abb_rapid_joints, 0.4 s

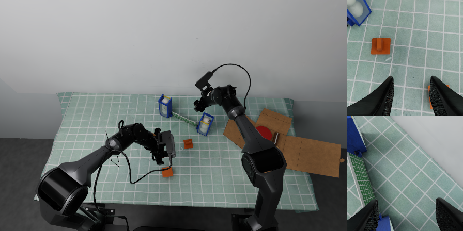R joints 17 116 -103 8 50 -31, 496 -118 173, 43 24 -87, 69 -70 15, 60. L joints -29 98 -63 -41 46 77, 270 18 141, 8 -57 -82, -99 -14 0, 39. Camera -7 -4 911, 50 1 -87, 3 -100 0
T_ROB_R: MoveAbsJ [17.2,116.2,-103.0,7.7,50.5,-30.6], vmax, fine, tool0;
T_ROB_R: g_MoveTo 60.2;
T_ROB_L: MoveAbsJ [-28.9,98.2,-63.1,-41.4,46.2,76.8], vmax, fine, tool0;
T_ROB_L: g_MoveTo 39.2;

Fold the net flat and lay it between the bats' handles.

T_ROB_R: MoveAbsJ [23.4,119.6,-101.1,6.7,47.4,-36.5], vmax, fine, tool0;
T_ROB_R: g_MoveTo 59.9;
T_ROB_L: g_MoveTo 40.3;
